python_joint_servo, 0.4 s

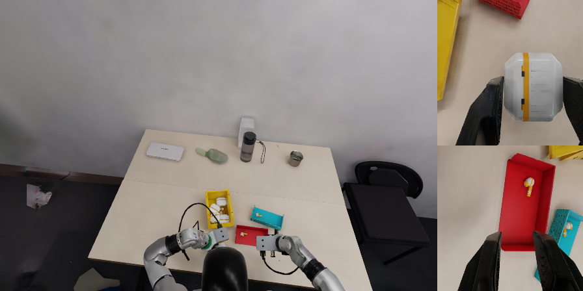R joints -37 -106 33 -30 36 10 43, 245 -172 116, 31 42 -85, 93 4 36, 27. L joints -68 45 -43 -24 -77 79 4, 242 7 63, 17 -50 -85, -95 -33 1, 45. Camera -85 33 1073, 66 -1 -75, 3 -100 3
right.servo_j([-0.650, -1.848, 0.577, -0.522, 0.621, 0.179, 0.750])
right.gripper.move(0.027)
left.servo_j([-1.189, 0.791, -0.749, -0.419, -1.346, 1.375, 0.062])
left.gripper.move(0.045)

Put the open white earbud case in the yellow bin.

right.gripper.move(0.026)
left.servo_j([-1.195, 0.791, -0.746, -0.419, -1.350, 1.368, 0.060])
left.gripper.move(0.039)
